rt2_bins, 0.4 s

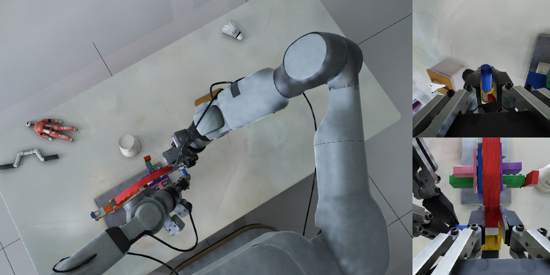R 381 -5 147, -1 47 -88, 100 3 1, 19. L 331 -30 136, 29 -47 -83, -5 86 -50, 13. Camera 143 0 1365, 21 -12 -97, -48 -88 0

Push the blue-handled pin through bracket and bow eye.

0 127 127 128 128 128 128 178 129 128 128 128 127 129 255
